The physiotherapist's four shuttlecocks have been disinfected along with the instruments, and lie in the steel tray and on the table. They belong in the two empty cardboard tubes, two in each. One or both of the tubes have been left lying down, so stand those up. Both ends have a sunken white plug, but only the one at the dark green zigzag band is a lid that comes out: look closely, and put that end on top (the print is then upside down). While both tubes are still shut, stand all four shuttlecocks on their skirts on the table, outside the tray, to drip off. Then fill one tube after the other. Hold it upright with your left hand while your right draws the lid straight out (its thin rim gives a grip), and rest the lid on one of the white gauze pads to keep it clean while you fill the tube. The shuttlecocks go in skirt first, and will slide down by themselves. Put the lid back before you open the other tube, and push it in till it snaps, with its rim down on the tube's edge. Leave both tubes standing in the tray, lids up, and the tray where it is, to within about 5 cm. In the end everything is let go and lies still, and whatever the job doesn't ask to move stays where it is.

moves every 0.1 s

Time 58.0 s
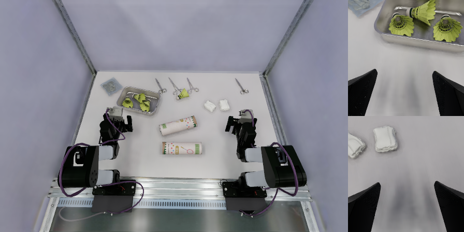C559 R588722379511528595599496490084 L435719381506527596600505492084

R506500499500502500500 L504502498497501501500
R512500499500504500500 L509503497493502502500
R522500498500507500500 L517503495489505504500
R530500497500510500500 L523498496487507505500
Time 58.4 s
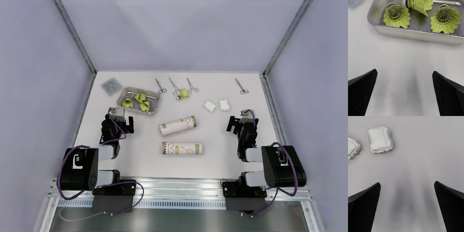C559 R592722379515528595599496486084 L438721379509535593599505489084

R532500496500511500500 L527495495485508507500
R530500496500510500500 L528500491482509509500
R520500497500507500500 L530503487479510511500
R512500498500504500500 L531503484478512512500
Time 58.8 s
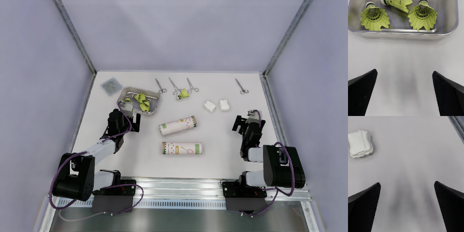C559 R600722378523528593597496477084 L446719379515546588597509479084

R504500499 L534498486478513513500
R503500499 L537493488480515513500
R503500499 L526496490484511511500
R503500499 L527501489483512512500
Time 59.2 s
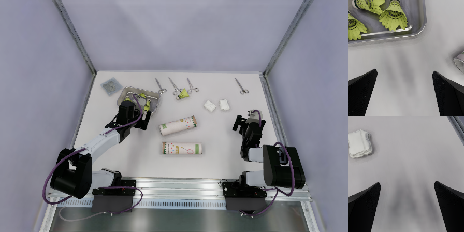C559 R600722378524528593597496476084 L459714378522562575592513462084

R503500500 L529502487482513513500
R502500500 L525500491486512511500
L530496492487514511500
L529498490486514513500
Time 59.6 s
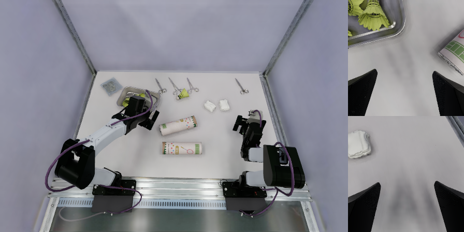C559 R601722378524528593597496476084 L467714377524572565586515451084

L538497490484518515500
L542497491484520516500
L539500488483520518500
L536502486483519519500
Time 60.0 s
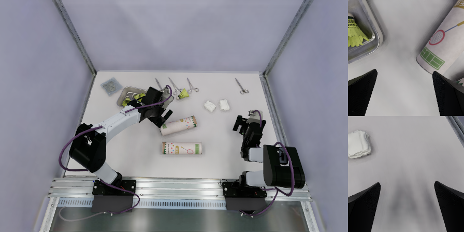C559 R601722378524528593597496476084 L483711378524584548572518433084

L534504485483520520500
L532505484483520520500
L530505485484519520500
L530505485484519520500
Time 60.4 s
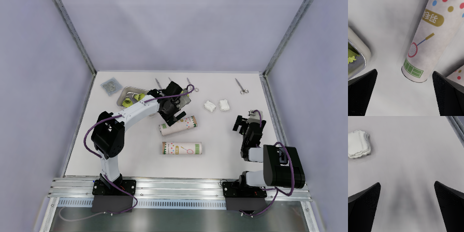C559 R601722378524528593597496476084 L497712377518593532555518418084

L527504485486518519500
L524503484487517518500
L510503484489513515500
L507501485490511514500
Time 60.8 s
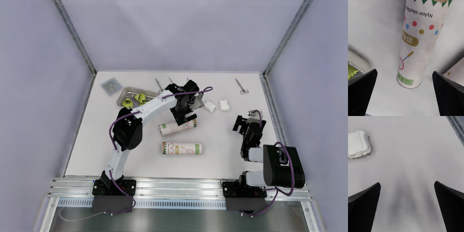C559 R601722378524528593597496476084 L508713377511597522540515410084

L505501486491510513500
L507500489493509511500
L507502489495507508500
L503502489495506507500
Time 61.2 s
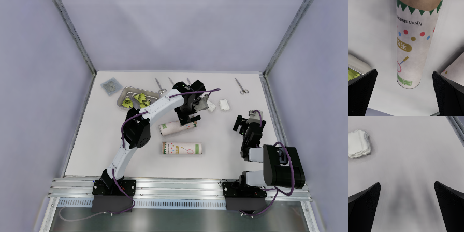C559 R601722378524528593597496476084 L512714377506598517534514407084

L502500493497504505500
L504499496498504504500
L505500495498503503500
L506500494498504503500
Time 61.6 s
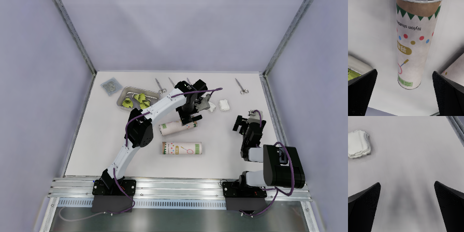C559 R601722378524528593597496476084 L514713378506598517532514406084

L506501494498504503500
L503501493498503503500
L501501493498503503500
L498501492498502503500
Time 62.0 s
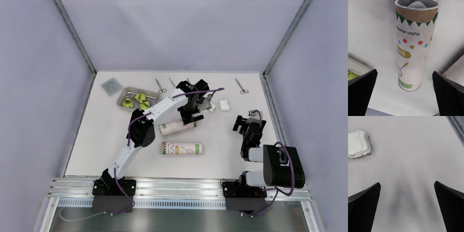C559 R601722378524528593597496476084 L515714378506598517532514406084

L499500492498502503500
L499501493498502503500
L498500493498502503500
L499501493498502503500
L499501495499502502500
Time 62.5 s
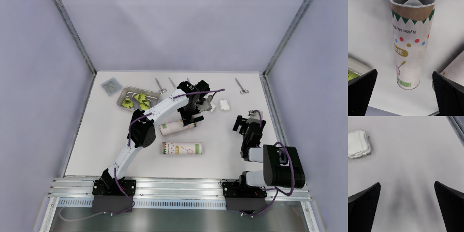C559 R601722378524528593597496476084 L515714376505599516530513406084

L499500498
hold
hold
hold
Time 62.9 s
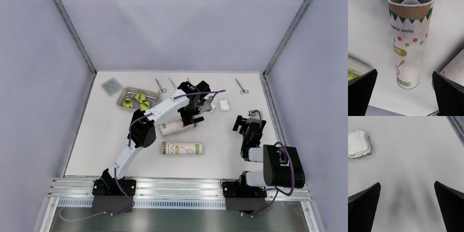C559 R601722378524528593597496476084 L515714376504599515529514405084

L501505503503499500500
L504510505506498501500
L508518507511498501500
L514520509516497500500
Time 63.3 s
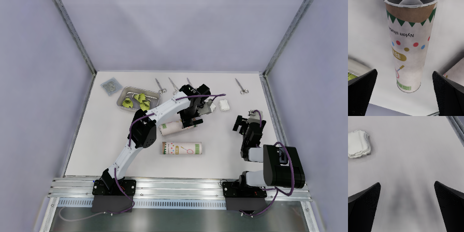C559 R601722378524528593597496476084 L514720376499598517527517405084

L517521507515498498500
L518513507514498495500
L517506512512498492500
L513504516510498491500
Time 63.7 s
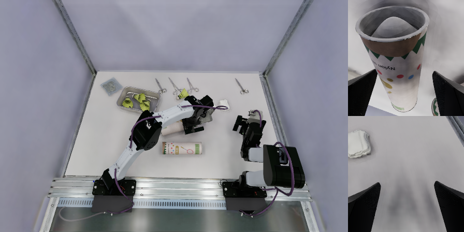C559 R601722378524528593597496476084 L516731375495597524525524406084

L507504514507497493500
L502505512505497495500
L500500510504497496500
L499497509503497496500
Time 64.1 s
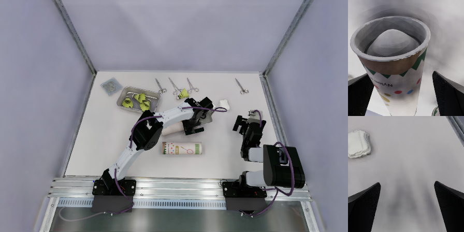C559 R601722378524528593597496476084 L517734376497597525525525407084

L501494508503497496500
L501494507503497496500
L501494507503497496466
L500494507503497496466
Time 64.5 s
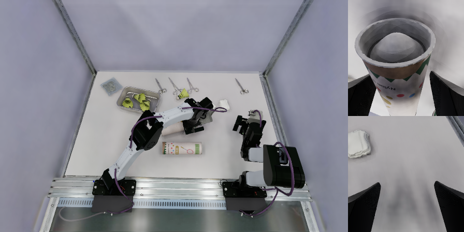C559 R601722378524528593597496476084 L517734376497596526526526407071

L500493506503498497474
L500493505502498497485
L500493504502498498485
L501493503501499498485
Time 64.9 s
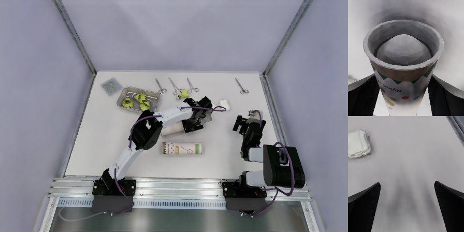C559 R601722378524528593597496476084 L517734377498596527527527408066

L500489499
L500485496500500500490
L498478493499500501490
L496473490498500503490
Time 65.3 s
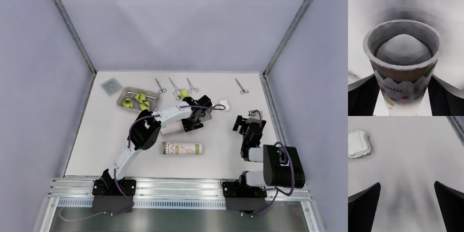C559 R601722378524528593597496476084 L517731377499596528529527408066

L496468489498500503490
L497463489498500503490
L501463492500501501490
L506465495501502500490
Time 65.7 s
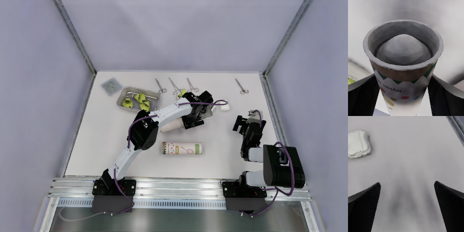C559 R601722378524528593597496476084 L517723377499596528531527409066

L505476494
L503485493
L501494491499502502490
L500497490499502503490
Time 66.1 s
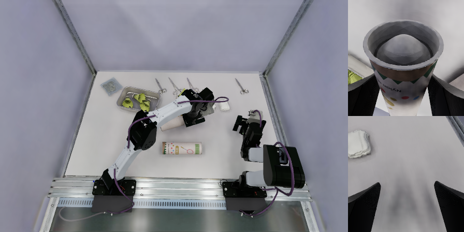C559 R601722378524528593597496476084 L518719378501596529531528409066

L502497491499502502490
L502497493
L501497496
L500497500
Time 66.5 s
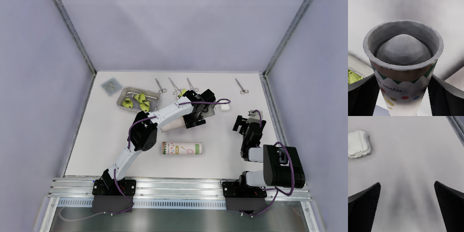C559 R601722378524528593597496476084 L518718375499596528529527408066

L499499502
L500499502
L500499502
L500499502
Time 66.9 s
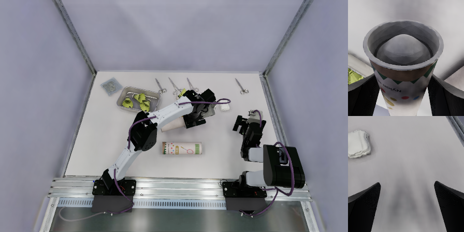C559 R601722378524528593597496476084 L518718375499596528529527408066

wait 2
L506498501501500499490
L512495500502499498490
L526491502507500493490
L537493502510500490490
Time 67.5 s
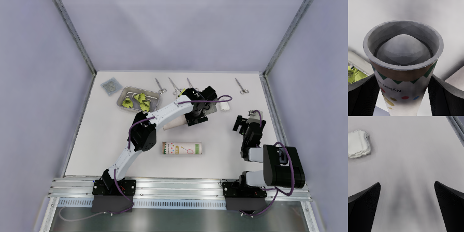C559 R601722378524528593597496476084 L522713377504594533531530410066

L541497500512501486490
L545494503515500482490
L542490506517500478490
L541481509519499475490
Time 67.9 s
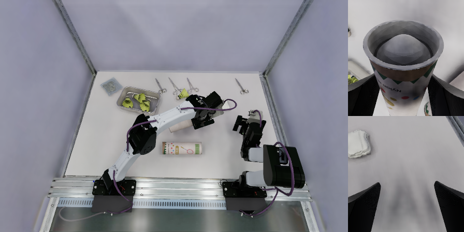C559 R601722378524528593597496476084 L531713375515589542533536413066

L541476510520499472490
L542474509521499471490
L542476507521499471490
L541477505520498471490
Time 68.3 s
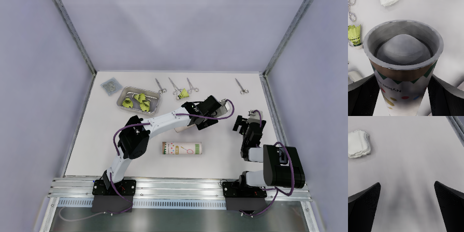C559 R601722378524528593597496476084 L538709375532576556541542419066

L540476505520498470490
L537473505519497469490
L535469506519495469490
L534465505519493468490
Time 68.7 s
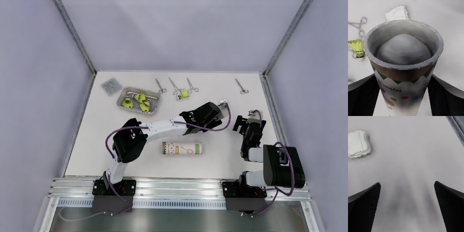C559 R601722378524528593597496476084 L545706375544559567551544427066

L533463505519491468490
L530464503518490469490
L527464502517488469490
L525463502516486469490
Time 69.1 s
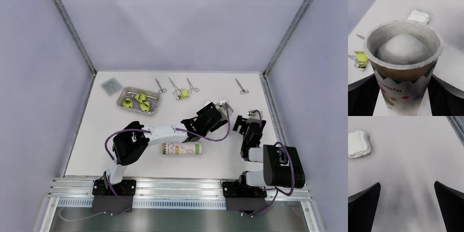C559 R601722378524528593597496476084 L551700375549541577564543436066

L521467499515484469490
L518474496513483470490
L513487490510483471490
L509500486508483472490
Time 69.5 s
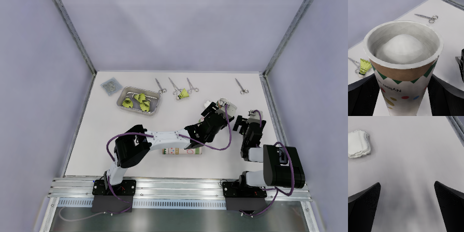C559 R601722378524528593597496476084 L557686373544514589584529454066

L504511481506484473490
L501514477505484473490
L499517470503488475490
L499518465502491476490
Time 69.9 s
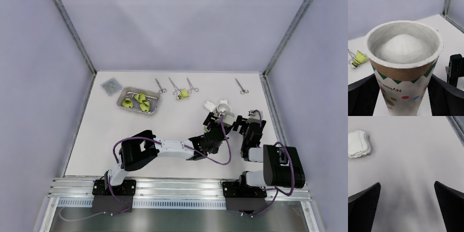C559 R601722378524528593597496476084 L557687365533501594594512467066

L500526465501496482490
L503531470501500488490
L503532481501501493490
L503534490500501497490
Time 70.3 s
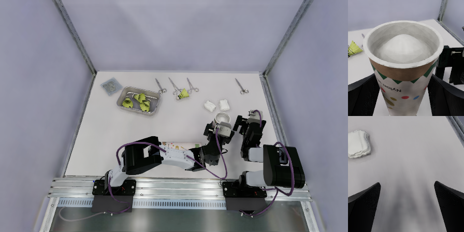C559 R601722378524528593597496476084 L557690357531496595595502469066

L502534495
L502534496500502501490
L503535496
L503533496500503502490
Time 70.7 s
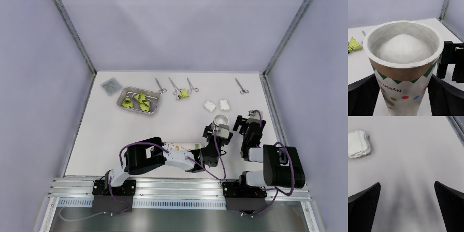C559 R601722378524528593597496476084 L556694357530496595595501470066

L504532496
L503531496
L504532496500503502490
L503532496500503502490
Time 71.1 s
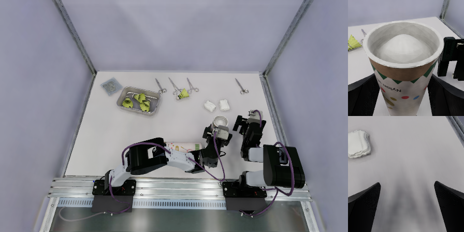C559 R601722378524528593597496476084 L557697357530496595595501470066

L503530496500503502490
L503527496500503502490
L503525496500503502490
L503523496500503502490
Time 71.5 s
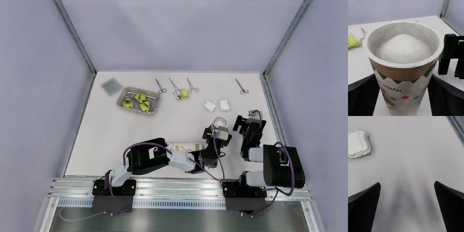C559 R601722378524528593597496476084 L557698357530496595595501470066

L503523496500503502490
L503523496500503502490
L503523496500503502490
L503522496500503502519
L503513496500503502519
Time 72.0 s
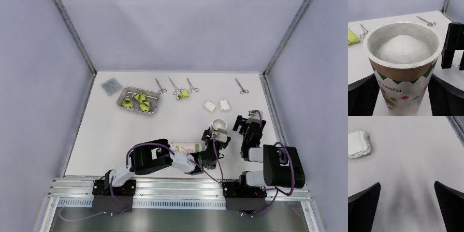C559 R601722378524528593597496476084 L556704356530497595595503470074

L504502497500502500517
L503497498
L502497499
L501497500
